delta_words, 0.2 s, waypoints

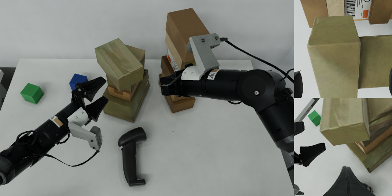R 54 445 340, -64 60 48, 75 36 56, 0. L -110 533 372, 64 3 77, -4 100 0, 87. Camera 779, 2 83 55, 100 -3 0

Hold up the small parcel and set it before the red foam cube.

R right 0 tipaway 0 L up 8 tipaway 1 tipright 2 close 1
